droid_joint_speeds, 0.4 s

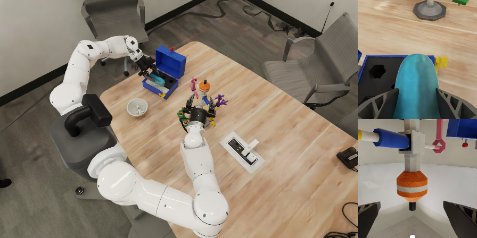R joints 3 -31 -28 -119 -103 24 21, 500 -32 335, 76 65 0, -65 76 0, 76. L joints 1 -33 41 -46 -72 -20 -68, 480 368 116, 22 -68 -70, -95 -32 0, 39. Camera 44 -447 1146, 31 41 -86, 79 -61 0

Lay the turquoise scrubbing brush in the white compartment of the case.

[0.00, 0.00, 0.00, 0.00, 0.00, 0.00, 0.00, 0.07, 0.05, -0.02, 0.00, 0.02, -0.01, -0.03, 0.02, 0.61]
